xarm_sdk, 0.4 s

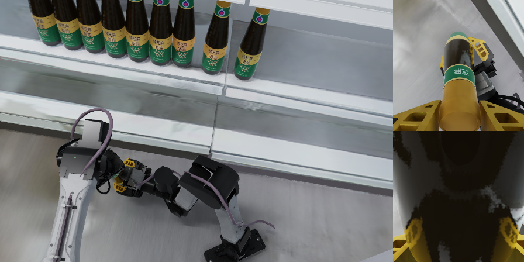R 355 36 107, 70 70 -13, 69 -62 36, 61. L 301 69 269, 31 -20 -93, 24 -93 28, 32. Camera -130 81 1108, 46 -30 -84, -41 -91 10
right.set_servo_cartesian([354.9, 35.6, 106.6, 109.4, -67.7, 117.2])
right.set_gripper_position(554)
left.set_servo_cartesian([301.0, 68.7, 269.3, 163.1, -14.1, 18.8])
left.set_gripper_position(293)

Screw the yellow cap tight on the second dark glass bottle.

right.set_servo_cartesian([355.8, 36.2, 110.1, 107.8, -68.6, 119.0])
right.set_gripper_position(184)
left.set_servo_cartesian([303.8, 67.8, 266.6, 170.4, -19.3, -5.9])
left.set_gripper_position(0)
